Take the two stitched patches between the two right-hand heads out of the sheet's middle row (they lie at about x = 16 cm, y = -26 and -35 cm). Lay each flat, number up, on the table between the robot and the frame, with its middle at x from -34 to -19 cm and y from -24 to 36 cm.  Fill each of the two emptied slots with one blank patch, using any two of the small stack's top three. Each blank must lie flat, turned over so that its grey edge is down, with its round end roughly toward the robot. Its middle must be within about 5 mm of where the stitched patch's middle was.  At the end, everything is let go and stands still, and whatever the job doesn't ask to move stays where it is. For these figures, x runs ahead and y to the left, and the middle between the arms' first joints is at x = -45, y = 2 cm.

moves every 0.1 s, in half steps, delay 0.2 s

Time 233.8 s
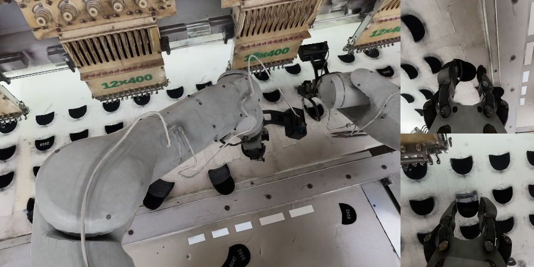C562 R581672382501577564599490510050e632619283 L538667325537593502497503400043e468575270

R496490497 L499494496
R496490501 L498496498
R497492504
R499492504
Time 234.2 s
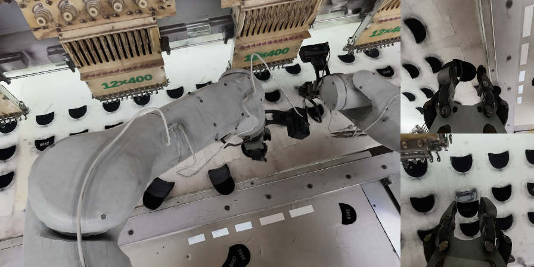C562 R581671381501577564599490511050e632620282 L538664324538593502497503400043e467572271

R499492504
R499492504
R500496502
R500496502
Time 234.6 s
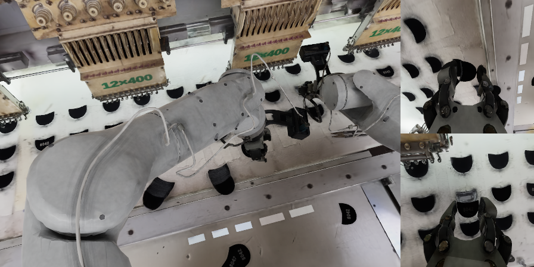C562 R581671381501577564599490511050e633620282 L538664324538593502497503400043e467572270

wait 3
R513486476502496500500 L500490498500498490507
R524474452502490500500 L503478496502494482500
R520488461498494500500 L500484498502496488500
R519494459498482500500 L507486493501496484500
R522488445500466500507 L511482494501494474500
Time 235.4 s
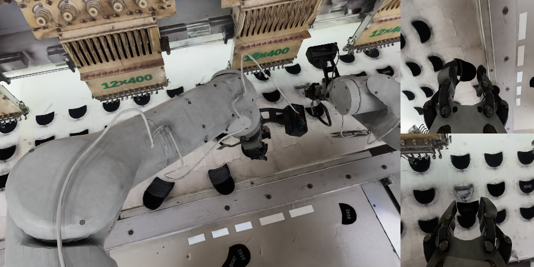C562 R584667377499576565599490514050e640619278 L538662324544590504500504400043e463572269

R532488435500464498500 L505482495501492474500
R529490430498466500500 L507482495501492474500
R518496451498478500500 L509488496502496482500
R515496448500480498500 L507490495501496484500
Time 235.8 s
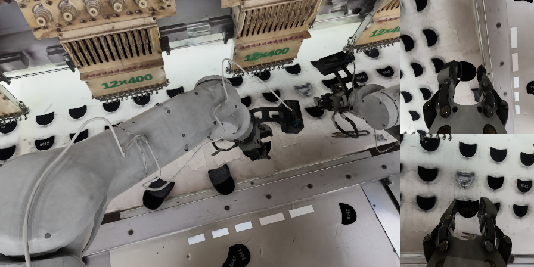C562 R587664366484576563593490536049e653615271 L540658323558581508506505400043e456574265

R508494432500472500500 L513484495502496480500
R511498439498476500500 L507488497502496482500
R509500438498478498500e538470463 L509490498501496484500
R501498429498474500500e538462463 L511488498502494482500
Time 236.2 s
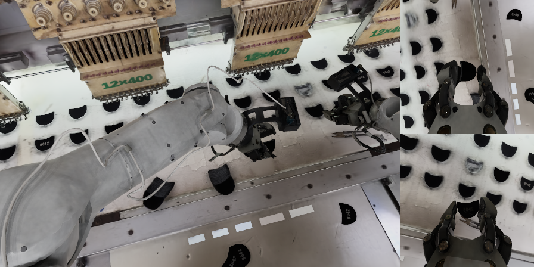C562 R590662355473575560585490551049e664608263 L542655323568573511510506401043e452576262

R501502429498474500500 L511488496502494482500
R500504431498476498500 L511488496502494482500
R495504425498476498500 L513486497502496480500
R491502425498474500500 L513488497502496480500
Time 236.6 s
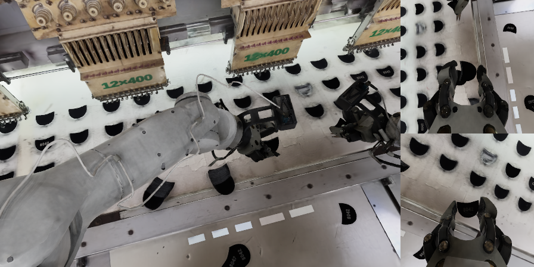C562 R590661342463575554575490566049e671600257 L544652323576564515514506401043e449579260

R489504424498474500500 L513490497500494482500
R487506426498476498500 L513488497500496482500
R484508421496474497500 L515486497502496482500e493530484
R490508449496484499500 L508494500502496490500e494524489
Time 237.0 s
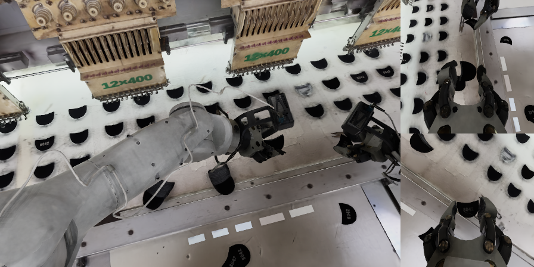C562 R587660328454575547562489578049e676588254 L547649323583552518519505402043e446582257

R490510451498484500500 L511494498500496488500
R482508437500478500500 L515488499502496482500
R479510424498474500500 L515488497500496480500
R477512426496474499500 L515488499500494480500
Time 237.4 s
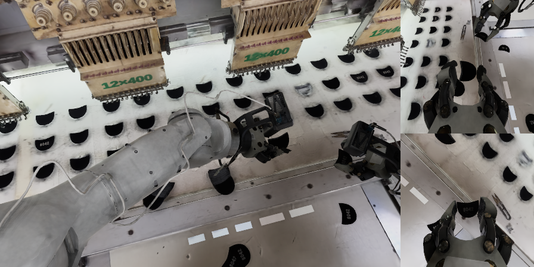C562 R584660317447575540550489586049e678580253 L549647323588543522522504403043e446586255

R475514425496474499500 L516488501502494480500
R475512432498476500500 L516490499502494482500
R475514432498472500500 L520490500502494482500
R474516429498470500500 L525486499503494478500
